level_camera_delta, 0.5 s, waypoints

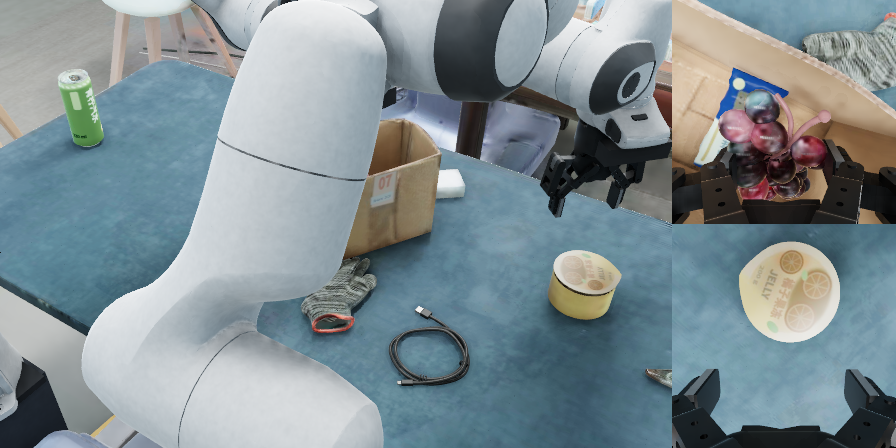R 367 660 838, 0 100 0, -97 0 -23, 85. L 4 678 920, 2 97 -25, -60 -18 -78, 52. Camera 796, 0 64 77, 100 0 0

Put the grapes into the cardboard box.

R500500500500500500501 L508513503501497499473
